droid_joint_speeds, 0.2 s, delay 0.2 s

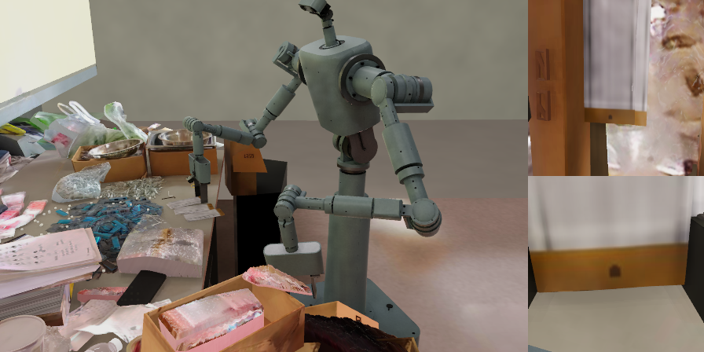R joints 140 -72 -107 -84 26 112 8, 491 -325 16, -1 0 -100, 13 -99 0, 57. L joints -111 -45 126 -112 -53 91 77, 363 444 -3, -25 -14 -96, -87 47 15, 72. Base. Head -6 55. Camera 876 1600 821, -31 -89 -34, -95 33 0

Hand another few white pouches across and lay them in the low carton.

[0.30, -0.14, -0.38, 0.00, 0.18, 0.11, -0.69, 0.49, -0.41, -0.49, 0.27, 0.00, 0.08, 0.28, -0.47, 0.07, 0.000, 0.000, -0.01, 0.00, 0.00]
